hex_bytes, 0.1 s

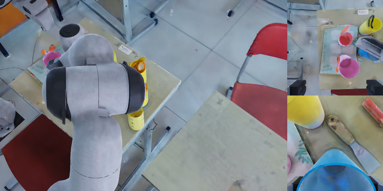R -246 1055 624, 0 100 0, 34 0 -94, 67. L -392 835 715, 1 100 1, 76 0 -65, 78. Camera 1149, 0 90 44, 100 0 0

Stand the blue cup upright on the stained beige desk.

81281372A8008008003A7800800800800800800000
